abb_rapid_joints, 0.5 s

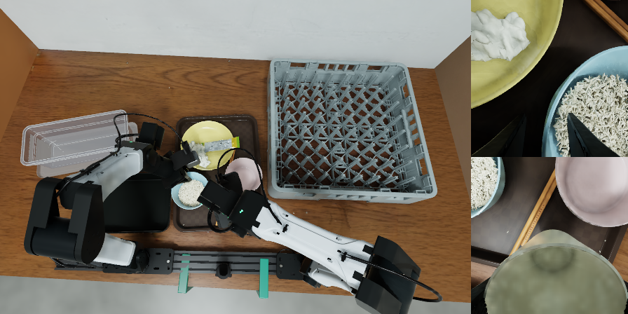R joints 63 83 55 -51 10 40, 155 -22 108, 24 9 -97, 35 -94 0, 71. L joints -7 96 47 -36 30 53, 262 138 41, 2 -50 -86, -88 -43 22, 31. Camera 35 -22 841, 35 0 -94, 4 -100 1
T_ROB_R: MoveAbsJ [62.6,82.6,54.8,-51.3,9.6,40.4], vmax, fine, tool0;
T_ROB_R: g_MoveTo 71.3;
T_ROB_L: MoveAbsJ [-7.5,96.2,46.9,-35.9,29.7,52.7], vmax, fine, tool0;
T_ROB_L: g_MoveTo 31.2;

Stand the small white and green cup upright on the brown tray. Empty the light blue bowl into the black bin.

T_ROB_R: g_MoveTo 60.1;
T_ROB_L: MoveAbsJ [-7.3,96.2,47.1,-35.8,29.7,51.6], vmax, fine, tool0;
T_ROB_L: g_MoveTo 11.2;
